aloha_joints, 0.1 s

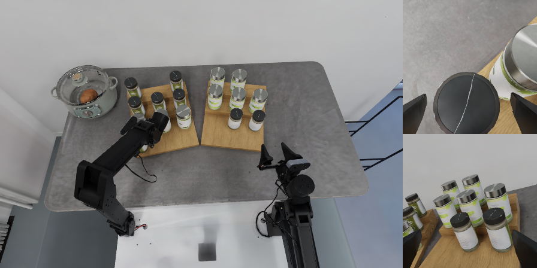R joints -1 1 10 -7 -12 19, 232 -270 211, 98 19 -2, 17 -93 -34, 88. L joints -25 95 69 -53 -40 -79, 343 262 114, 37 52 -77, 84 -54 3, 81. Camera -97 15 976, 46 -3 -89, -6 -100 0
[-0.430, 1.659, 1.206, -0.918, -0.702, -1.384, 0.92, -0.010, 0.019, 0.172, -0.123, -0.209, 0.337, 1.00]

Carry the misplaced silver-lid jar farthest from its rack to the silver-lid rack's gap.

[-0.428, 1.659, 1.202, -0.940, -0.740, -1.377, 0.93, -0.010, 0.019, 0.172, -0.123, -0.209, 0.337, 1.00]
